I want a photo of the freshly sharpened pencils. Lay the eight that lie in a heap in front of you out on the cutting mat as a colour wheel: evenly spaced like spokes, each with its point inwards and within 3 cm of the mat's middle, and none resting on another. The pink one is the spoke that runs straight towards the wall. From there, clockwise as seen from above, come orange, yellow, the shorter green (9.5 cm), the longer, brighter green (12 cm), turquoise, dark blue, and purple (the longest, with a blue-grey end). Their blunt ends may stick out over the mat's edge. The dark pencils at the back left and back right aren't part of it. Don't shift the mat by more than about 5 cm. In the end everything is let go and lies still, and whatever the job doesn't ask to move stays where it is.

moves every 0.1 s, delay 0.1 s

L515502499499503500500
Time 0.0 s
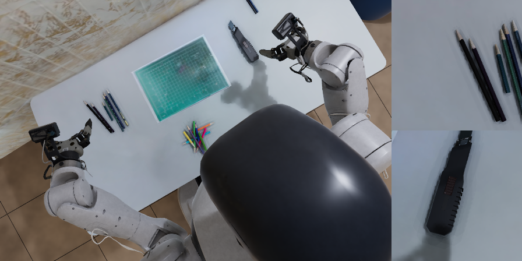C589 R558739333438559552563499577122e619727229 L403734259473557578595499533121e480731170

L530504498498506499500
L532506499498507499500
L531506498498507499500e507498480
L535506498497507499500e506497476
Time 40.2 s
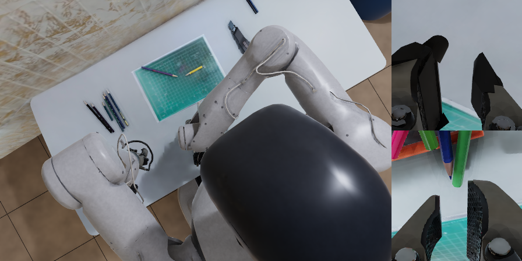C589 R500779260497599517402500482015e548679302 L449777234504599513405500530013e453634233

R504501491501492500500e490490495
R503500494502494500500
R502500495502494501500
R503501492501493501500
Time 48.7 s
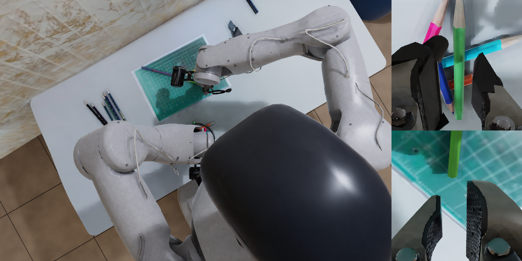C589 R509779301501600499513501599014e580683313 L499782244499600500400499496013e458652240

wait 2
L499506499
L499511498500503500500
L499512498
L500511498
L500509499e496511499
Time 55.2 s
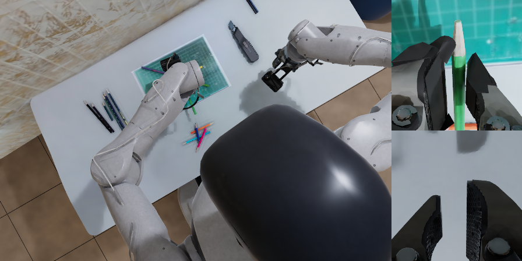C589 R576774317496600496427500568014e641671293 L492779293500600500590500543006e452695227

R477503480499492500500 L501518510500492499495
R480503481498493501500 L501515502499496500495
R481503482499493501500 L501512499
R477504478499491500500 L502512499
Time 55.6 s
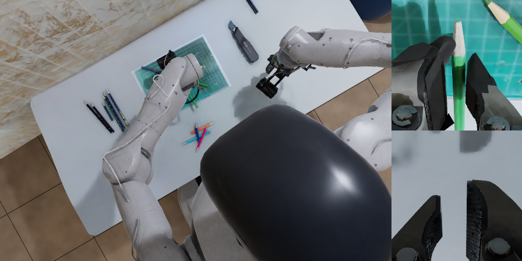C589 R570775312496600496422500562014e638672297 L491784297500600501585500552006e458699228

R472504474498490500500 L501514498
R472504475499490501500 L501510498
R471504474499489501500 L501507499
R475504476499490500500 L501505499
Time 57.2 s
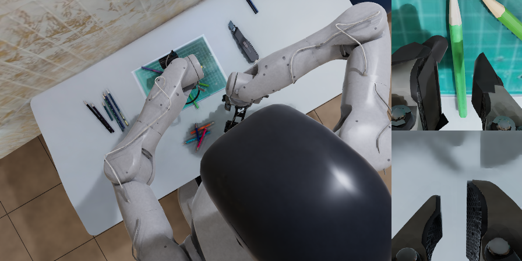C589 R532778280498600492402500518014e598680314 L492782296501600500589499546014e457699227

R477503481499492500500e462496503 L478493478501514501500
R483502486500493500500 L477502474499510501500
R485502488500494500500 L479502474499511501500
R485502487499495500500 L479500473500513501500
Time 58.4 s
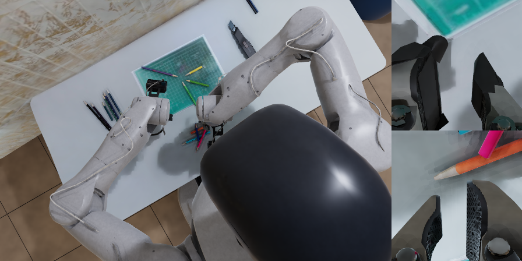C589 R513780263501599489400500494014e568679312 L468779266501600500600499490014e429688203

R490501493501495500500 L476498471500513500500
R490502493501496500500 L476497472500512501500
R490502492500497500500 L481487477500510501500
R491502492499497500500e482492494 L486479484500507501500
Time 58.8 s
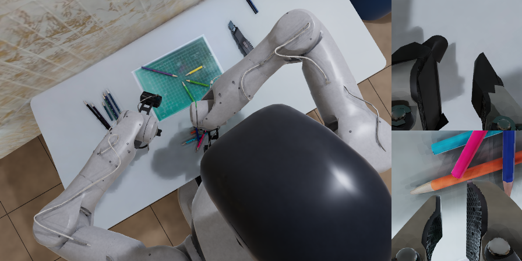C589 R509781260501599490401500488014e561677309 L460777255501600500596499473014e423683193

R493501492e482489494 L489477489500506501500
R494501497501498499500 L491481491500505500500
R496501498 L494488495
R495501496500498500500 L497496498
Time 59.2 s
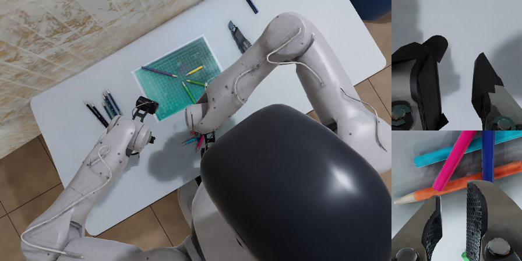C589 R507781257502599489401500485014e555674307 L456769251501600500594499465014e420677187

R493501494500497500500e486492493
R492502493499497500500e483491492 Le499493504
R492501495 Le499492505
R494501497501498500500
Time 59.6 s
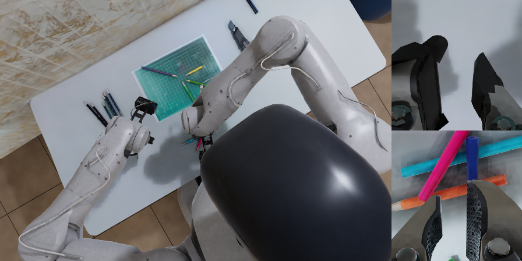C589 R504781255502599488402500482014e551672305 L455769250501600500594499465014e419676186

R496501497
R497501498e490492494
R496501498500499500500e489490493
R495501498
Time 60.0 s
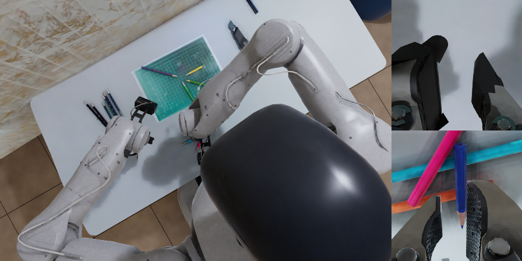C589 R503781254502599489402500480014e548671303 L455769250501600500594499465014e419675187

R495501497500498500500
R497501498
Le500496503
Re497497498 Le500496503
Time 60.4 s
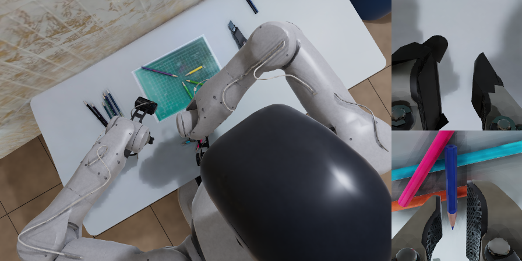C589 R501782253502599489402500478014e546670302 L455769250501600500594499465014e419675187

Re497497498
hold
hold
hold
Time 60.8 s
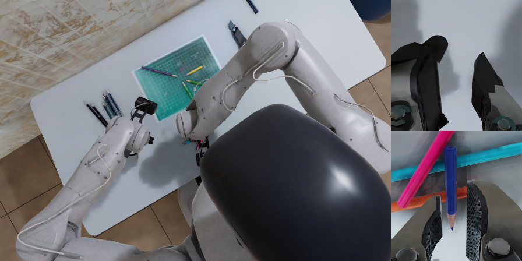C589 R501782253503599489403500478014e545669301 L455769250501600500594499465014e419674187

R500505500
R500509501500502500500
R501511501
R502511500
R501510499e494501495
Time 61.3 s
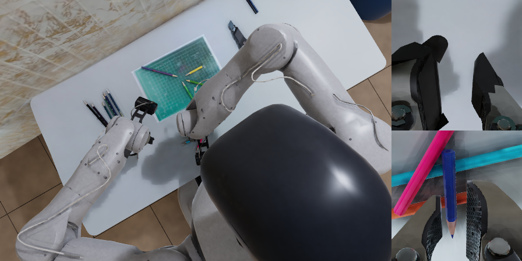C589 R501785254502599489402500480014e545671301 L455769250501600500594499465014e419674187

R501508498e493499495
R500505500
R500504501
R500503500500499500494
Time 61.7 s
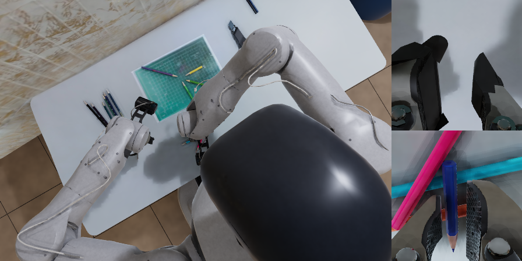C589 R501787253502599489402500480014e543671300 L455769250501600500594499465014e419674187

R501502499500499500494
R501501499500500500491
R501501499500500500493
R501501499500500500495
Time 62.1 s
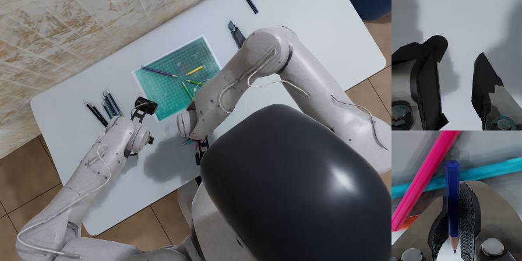C589 R501788253502599489402500479006e543671300 L455769250501600500594499465014e419674187

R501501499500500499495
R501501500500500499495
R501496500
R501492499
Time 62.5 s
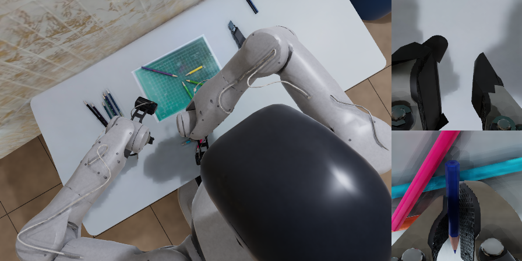C589 R501788253503599489402500479006e543671299 L455769250501600500594499465014e419674187

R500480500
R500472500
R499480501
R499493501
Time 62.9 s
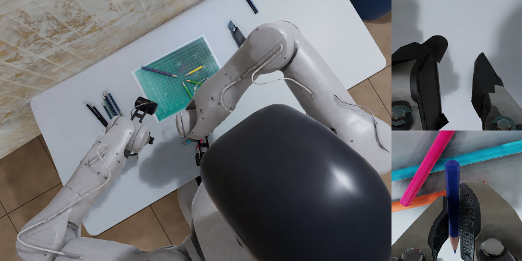C589 R501780253503599489402501479006e544667301 L455769250501600500594499465014e419674187

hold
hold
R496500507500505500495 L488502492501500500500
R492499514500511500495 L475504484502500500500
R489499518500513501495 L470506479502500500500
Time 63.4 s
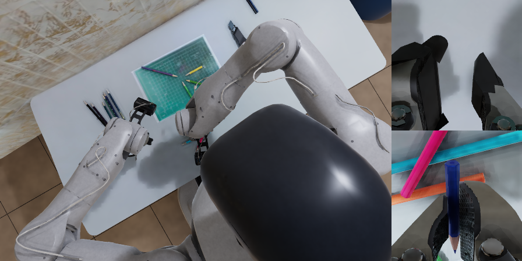C589 R500779255503599489401501484006e545665301 L453769249501600501593499464014e419673184

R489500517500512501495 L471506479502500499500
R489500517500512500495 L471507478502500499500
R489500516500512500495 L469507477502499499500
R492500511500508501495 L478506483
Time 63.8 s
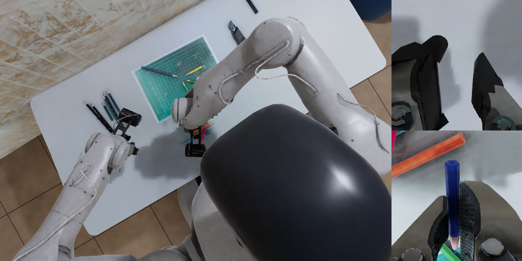C589 R496779261501599488400501501006e546666303 L441771241502600505593500463014e418670172

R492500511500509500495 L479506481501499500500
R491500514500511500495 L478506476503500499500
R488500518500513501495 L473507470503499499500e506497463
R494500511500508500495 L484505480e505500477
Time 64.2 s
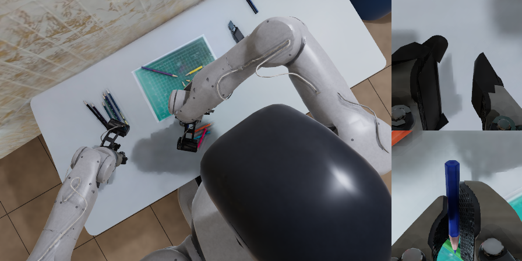C589 R493779266499599488401500515006e547666303 L432773233504600509593500463014e419668162

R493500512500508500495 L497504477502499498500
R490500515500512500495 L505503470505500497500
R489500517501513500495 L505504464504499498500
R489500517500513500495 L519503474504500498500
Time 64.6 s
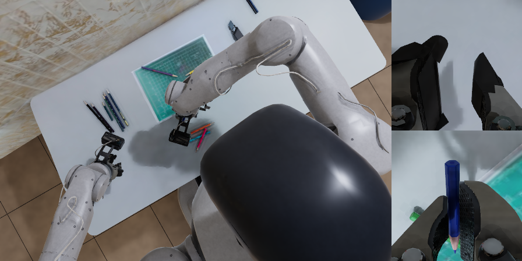C589 R489779272497599489404500529006e548667304 L430774224506599515593500464014e422666151

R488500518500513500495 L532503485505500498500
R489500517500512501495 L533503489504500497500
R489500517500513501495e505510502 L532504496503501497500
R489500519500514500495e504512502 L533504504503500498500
